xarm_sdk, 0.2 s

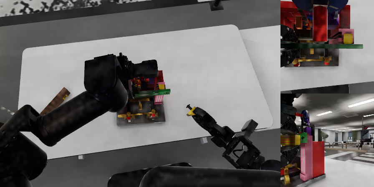R 305 -196 173, 84 55 0, -1 0 -100, 22. L 424 39 192, -2 -20 -98, -99 11 0, 10. Camera 141 58 925, 35 -7 -93, -19 -98 0
right.set_servo_cartesian([305.1, -195.7, 173.4, -90.2, 0.3, -56.7])
right.set_gripper_position(187)
left.set_servo_cartesian([423.9, 38.6, 191.9, 179.9, -11.4, -96.4])
left.set_gripper_position(87)

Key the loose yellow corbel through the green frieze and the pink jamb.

right.set_servo_cartesian([305.3, -195.6, 173.3, -90.2, 0.2, -56.6])
right.set_gripper_position(0)
left.set_servo_cartesian([423.6, 45.8, 191.2, 179.7, -11.6, -96.4])
left.set_gripper_position(0)
